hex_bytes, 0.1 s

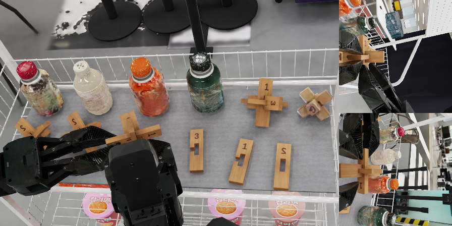R -169 590 376, -27 38 88, 96 7 26, 41. L -211 590 392, 97 6 23, 22 18 -96, 8. Camera 733, -16 79 59, 98 19 0

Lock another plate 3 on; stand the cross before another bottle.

8078027B48008008008E9800800800800800800FFF
